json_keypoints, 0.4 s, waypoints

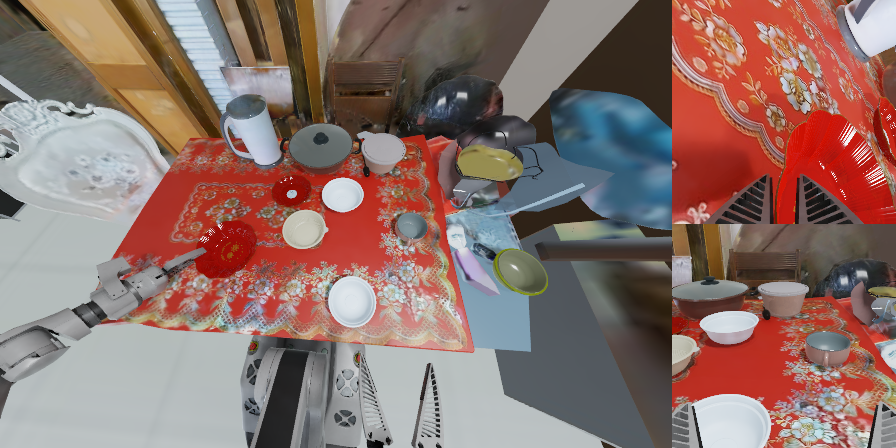R 220 -266 177, 94 -2 -34, -2 -100 1, 119. L 445 336 39, 78 -32 -54, 26 -61 75, 16. Base. Camera 284 -157 632, 46 7 -89, 9 -100 -3
{"right": {"points": [106.8, -263.3, 218.2, 221.0, -196.3, 177.0, 218.2, -335.4, 178.0]}, "left": {"points": [351.5, 374.9, 103.2, 449.7, 324.9, 52.3, 440.3, 347.3, 25.1]}, "base": [0.0, 0.0, 0.000]}

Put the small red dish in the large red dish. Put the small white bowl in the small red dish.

{"right": {"points": [112.9, -268.8, 216.0, 223.2, -219.8, 170.8, 224.2, -313.6, 168.9]}, "left": {"points": [347.0, 389.6, 115.0, 445.7, 339.6, 64.7, 435.6, 363.4, 36.0]}, "base": [0.0, 0.1, 0.000]}
